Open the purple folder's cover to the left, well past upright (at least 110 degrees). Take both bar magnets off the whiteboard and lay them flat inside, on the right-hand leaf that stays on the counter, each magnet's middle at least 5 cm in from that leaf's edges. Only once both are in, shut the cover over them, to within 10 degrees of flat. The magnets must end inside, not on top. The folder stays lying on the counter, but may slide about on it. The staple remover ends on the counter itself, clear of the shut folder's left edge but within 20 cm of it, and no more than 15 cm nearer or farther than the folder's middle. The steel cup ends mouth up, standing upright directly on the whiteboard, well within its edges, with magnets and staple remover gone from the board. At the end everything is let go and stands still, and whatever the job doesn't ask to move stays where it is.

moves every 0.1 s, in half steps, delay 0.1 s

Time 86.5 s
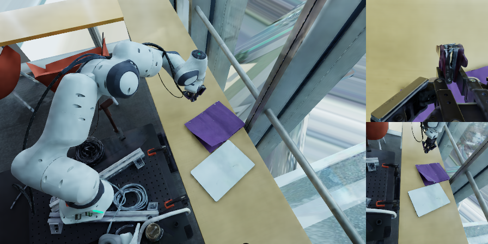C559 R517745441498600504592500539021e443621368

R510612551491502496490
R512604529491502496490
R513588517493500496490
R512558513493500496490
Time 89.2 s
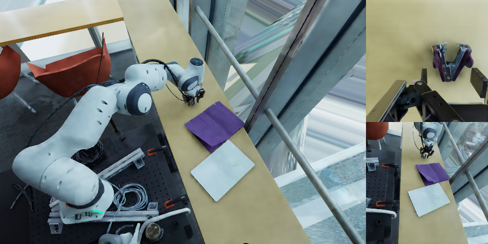C559 R518769450499600500592501539060e448649369

R498428500500500500514
R501380486500500500511
R500342467
R501342437
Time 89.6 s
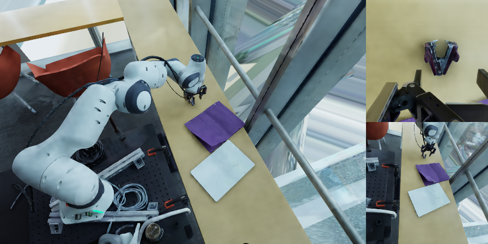C559 R521760451501600501592498538074e448644369

R498356410
R492394396497498505500
R488424396497498505500
R481450414497496505500
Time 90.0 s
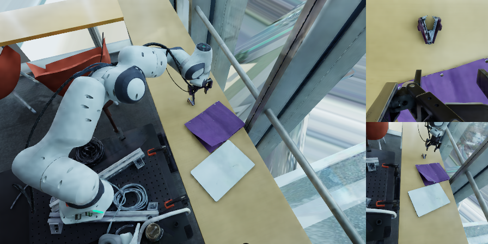C559 R526740443501600501593498537074e446626368

R476466436
R476480458
R477488475
R479492483
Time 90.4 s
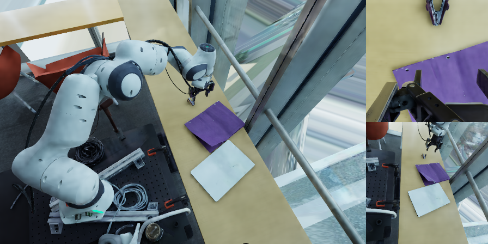C559 R526736435499600499593501537074e445618365

R482492488
R484492491
R487490491
R488492489
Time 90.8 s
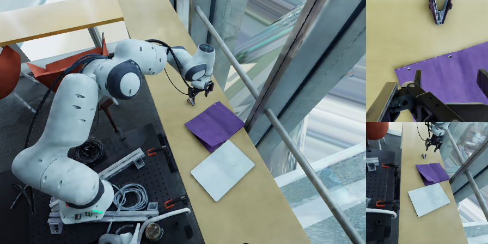C559 R525735435499600499592501538074e445617365

R488498487
R493504486
R496508489
R501508494
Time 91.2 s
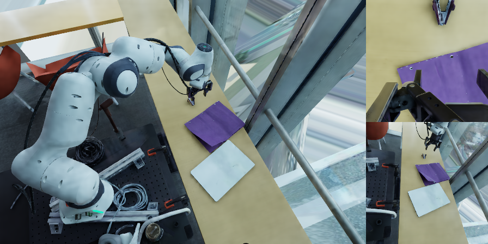C559 R523734434499600500592501539074e443614364

R502504500
R504502503
R503500505
R503500505
R503500505
R503500505
R503500505
R503500505
R503502505
R502502502
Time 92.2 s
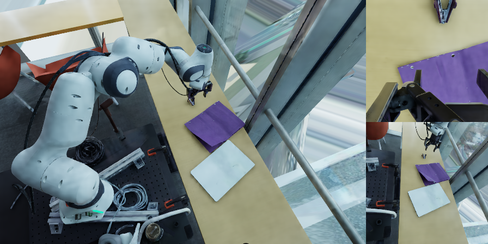C559 R523734433499600500592501539074e443614364

R502504500
R502504500
R502504500
R502504500
R504506493e500502500
R509512467496504499500e498498502
R517518428490506498500e492492500
R523524378484508497500e486484499
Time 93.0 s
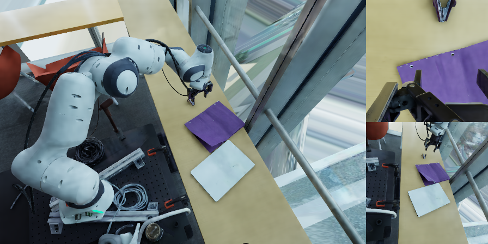C559 R525735431500600499592501539074e443614364

R524526329478512498500e478474498
R522522288476516497500e468464498
R515510252474520497500e462454494
R505492223476524497500e455444491
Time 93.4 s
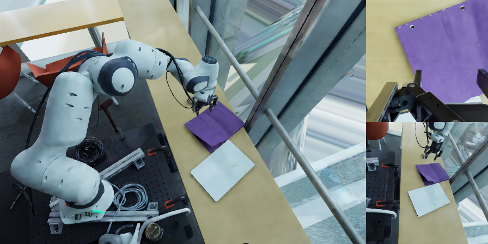C559 R531740406502599485595503532074e442613365

R489484300486518499500e461450490
R472470286490522500500e456440487
R454456262490526498500e451434482
R435442215488534498500e443426478
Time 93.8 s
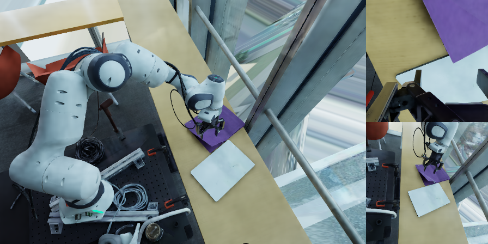C559 R535739370501596471598505521074e439610364

R437454287494526499500e455436479
R413450284498530500500e455432472
R389448280500532498500e451430470
R360442253500538498500e446426467
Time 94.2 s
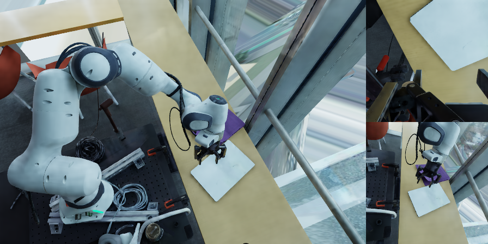C559 R530732331497592462600506505074e434604363

R383458323504528499500e458436467
R363466338508530500500e459432461
R347472351510532500500e459432459
R323472344510536500500e456432456
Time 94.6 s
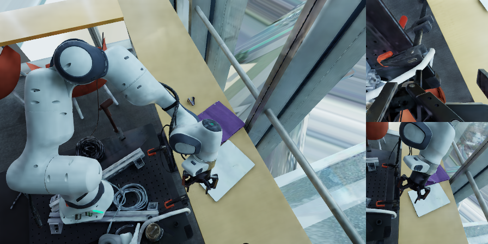C559 R514724298490590458599506488074e429599361

R313480356513536498500e456432454
R317490385515532499500e461434451
R337502420516526499500e465440452
R369508451515520497500e472446458
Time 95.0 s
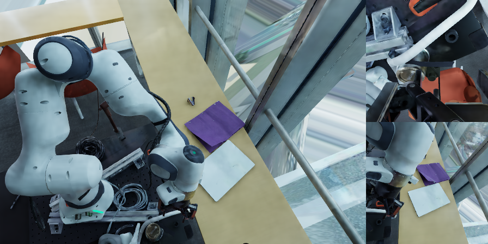C559 R489719274481590460595507470074e424594359

R409512477515514497500e479456463
R447512498513508495500e486464469
R476512509511504494500
R491510513509502494500
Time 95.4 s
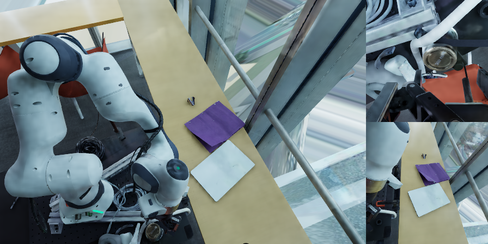C559 R476719268476590464592509463074e421591357

R495510513509500494500
R496510511509500494500
R496510511509500494500
R494508511509500496500
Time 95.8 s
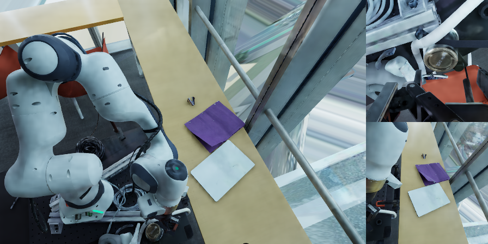C559 R475719268477591465593509463074e421590356

R494506509507500497500
R497504505
hold
hold
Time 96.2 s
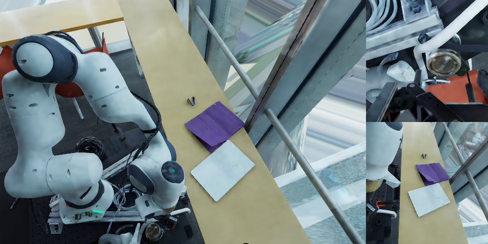C559 R474720269479592468593509463074e421587354

hold
R503498496
R503498496
R503498496
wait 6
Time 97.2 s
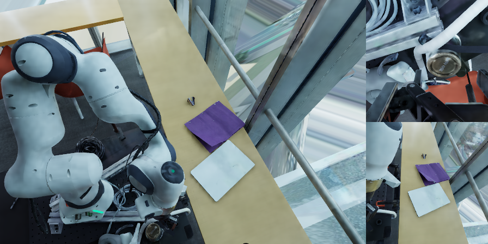C559 R474720269479592468593508463074e421587353

R498510500
R494524499
R489540494
R484550489
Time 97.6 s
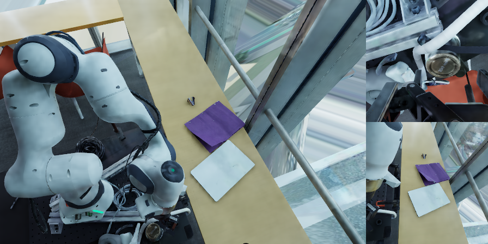C559 R475721269479592467593508464074e422588354

R481560484
R483566484506504499500
R486560491508504500500e582500466
R491550496508504500500e569502469
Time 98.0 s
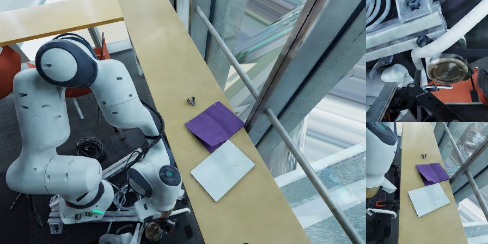C559 R472729266479591464593508464074e430590353

R499532504509502498500
R503520507506500499500
R502510509
R502508511
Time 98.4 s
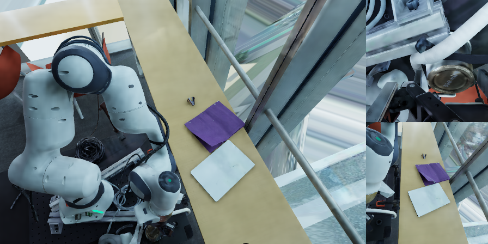C559 R471733264478591466593508463074e437591351

R500506508504502499460
R498506508504502499460
R498506508504502499460
R499504506504502499460
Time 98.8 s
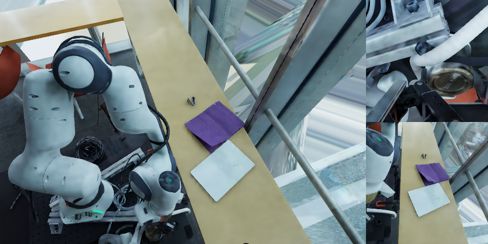C559 R471733265478592466593508463060e438591351

R499504506504502499460
R499504506504500499460
R499504506
R499504506
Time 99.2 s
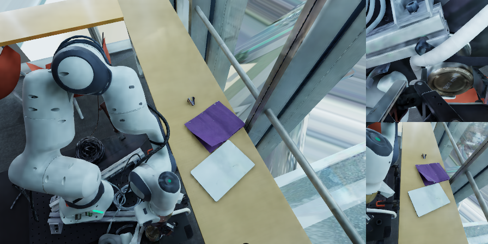C559 R471733265479592467593508463060e438590350

R499504506
R499504506
R499504506
R499504506
R499504506
R499504506
R499504506
R499504506
R499504506
R499504506
R498482498
R498458491
R496430487
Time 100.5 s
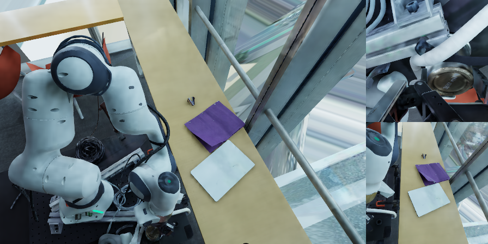C559 R471733265479592467593508463060e437589350

R493410486
R494398499e381504545
R496392509e372522558
R530410535501492506490
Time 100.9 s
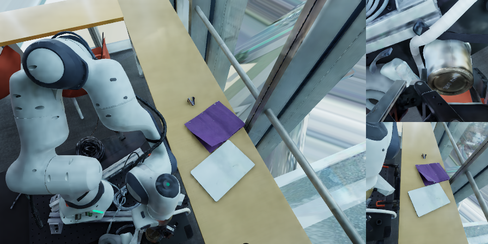C559 R473722263481594471592508462060e427586350

R560428557505488507490
R599448587513486507490
R627460607519484508490
R644476623530480504490e544478466
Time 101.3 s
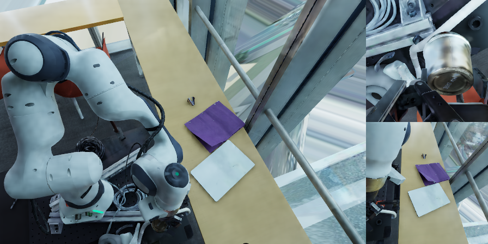C559 R482714273481595476595511469060e419587353

R651492631538478502490e570462439
R653516639554470495490
R658534646569464490490
R652548645580464486490
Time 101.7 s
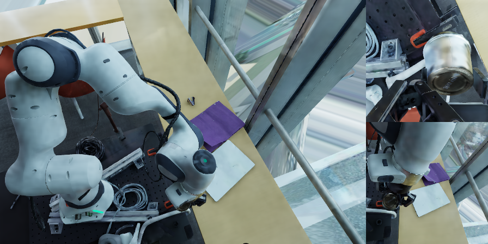C559 R503715291485598490598514485060e428585348

R621534610568474485490
R619536608571474484490
R579522581551480488490
R586552601564480495490
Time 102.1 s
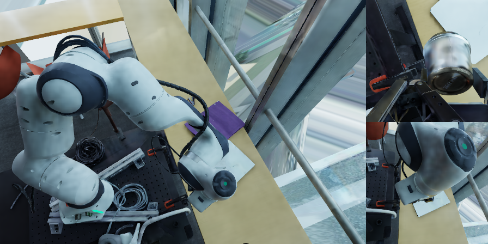C559 R523722307493597523600506503060e446582332

R593580617578478499490
R606614623595482507490
R610646614599484514490
R597660597594486521490
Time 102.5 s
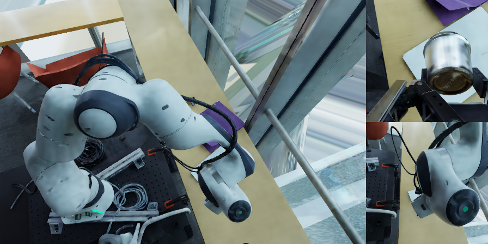C559 R540726323497580560599495511060e464592323

R579664592587486526490
R553652582569486524490
R532636576554486523490
R508618563537486520490
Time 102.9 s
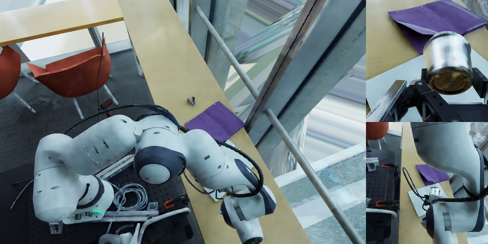C559 R556743332494548588599493510060e486622309

R493604554525486519490
R479588543514488519490
R471576535510488520490
R463558529508490522490
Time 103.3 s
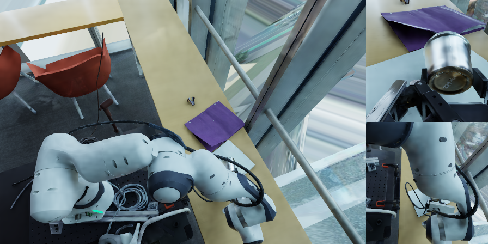C559 R561755336492538592599492512060e490641303

R458544526506492522490
R456536526506492522490
R454530525506492522490
R452530527504492521528
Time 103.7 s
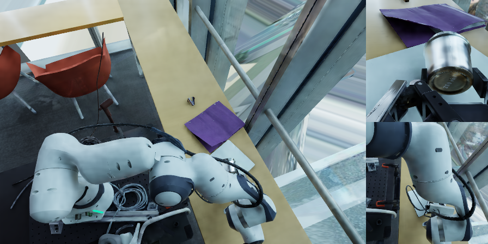C559 R562757337491537593599491513060e490646302

R450532525504492521528
R455532521502494519528
R467526514500494512520
R480516508498496508511
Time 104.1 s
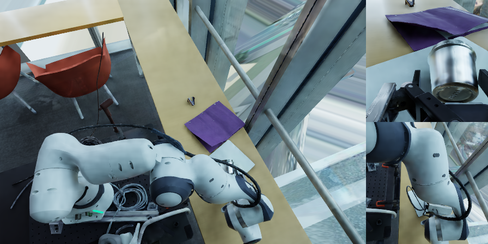C559 R558760339487533593599498514082e490649302

R491504502
hold
R499494496
R499496494
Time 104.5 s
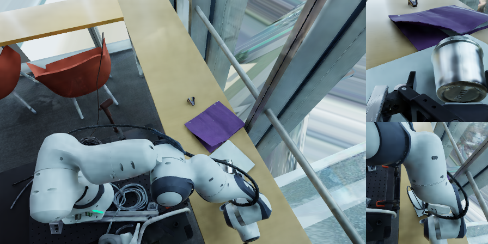C559 R556761340486533593599501515088e490651303

R497498495
R496496497
R496496499
R498496500
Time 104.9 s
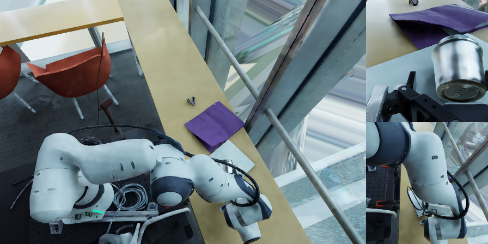C559 R556761340485534593599501516088e490650302

R498496502
hold
hold
hold
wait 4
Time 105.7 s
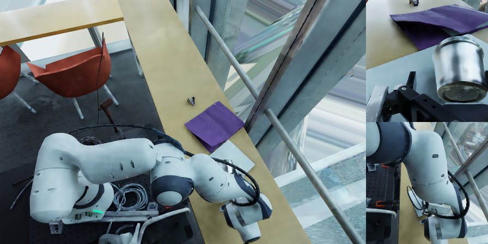C559 R556761340485534593599501516088e490650303

hold
hold
hold
R506500499481500494500
R508498500461500492500
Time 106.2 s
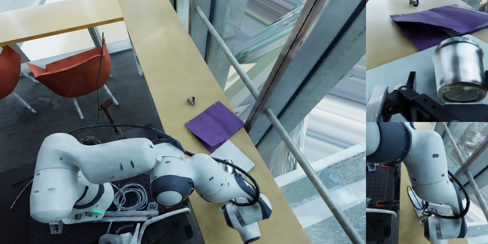C559 R556761340485534593599501515088e490648304

R512494502437502489500
R513486507423502488500
R506484509415504489500
R501486506413506488500
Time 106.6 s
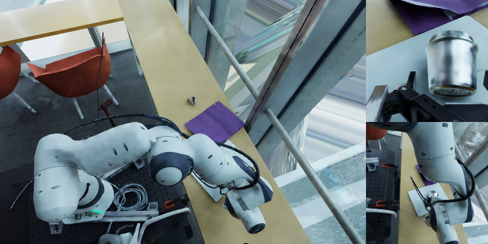C559 R559761340488564576599500516088e486636319

R496494501415506489500
R493502496416506489500
R495510493418506490500
R500514492421506488500
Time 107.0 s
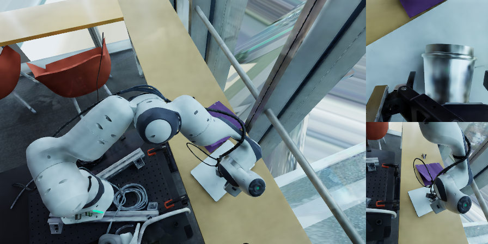C559 R559760341492589545599501516088e477626338

R504518493423506486500
R508522491423504486500
R512526490431502488500
R518528489439502488500
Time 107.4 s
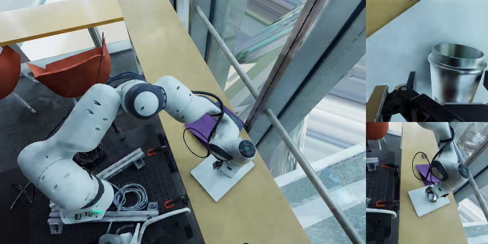C559 R557761342497600509599502514088e465627354

R522528490455502489500
R528524491467502491500
R529520496479500494500
R531516498489500494500
